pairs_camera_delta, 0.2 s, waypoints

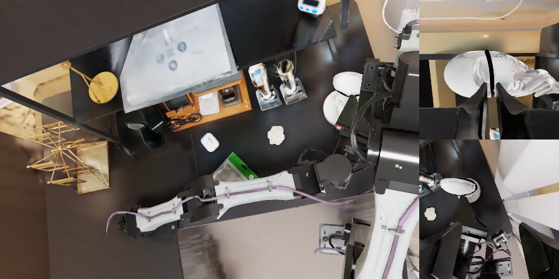R 338 -82 658, 36 -54 76, 93 13 -34, 76. L 337 -86 853, 45 -89 6, 30 21 93, 12. Camera 1083, -31 -23 -92

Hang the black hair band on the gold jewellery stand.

R: position x=+0 y=+0 z=+0 rotation rx=+0.0 ry=+0.2 rz=+0.0 | L: position x=+3 y=-4 z=+0 rotation rx=+0.1 ry=+0.3 rz=+0.2 grip=-1
